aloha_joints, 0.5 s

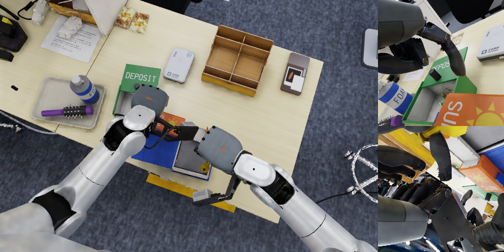R joints -41 -18 68 -92 55 25 -15, 331 -25 127, 15 10 -98, 24 96 13, 6, tips 22 91 49, 6 129 125, -22 86 78, -43 102 81, -63 119 75. L joints -20 -6 -23 -89 -72 -50 29, 417 147 116, -1 13 -99, -100 2 1, 73, tips 19 -57 55, 17 -164 142, -18 -102 59, -38 -117 64, -56 -130 67. Camera 195 -10 851, 28 9 -96, 29 -96 0
[-0.340, -0.109, -0.395, -1.552, -1.251, -0.865, 0.512, 0.72, 0.019, -0.057, 0.055, 0.017, -0.164, 0.142, -0.018, -0.102, 0.059, -0.038, -0.117, 0.064, -0.056, -0.130, 0.067, -0.718, -0.315, 1.192, -1.600, 0.956, 0.439, -0.263, 0.06, 0.022, 0.091, 0.049, 0.006, 0.129, 0.125, -0.022, 0.086, 0.078, -0.043, 0.102, 0.081, -0.063, 0.119, 0.075]

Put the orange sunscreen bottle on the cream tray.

[-0.333, -0.125, -0.404, -1.510, -1.259, -0.829, 0.518, 0.81, 0.019, -0.057, 0.055, 0.017, -0.164, 0.142, -0.018, -0.102, 0.059, -0.038, -0.117, 0.064, -0.056, -0.130, 0.067, -0.719, -0.315, 1.192, -1.600, 0.956, 0.439, -0.263, 0.00, 0.022, 0.091, 0.049, 0.006, 0.129, 0.125, -0.022, 0.086, 0.078, -0.043, 0.102, 0.081, -0.063, 0.119, 0.075]
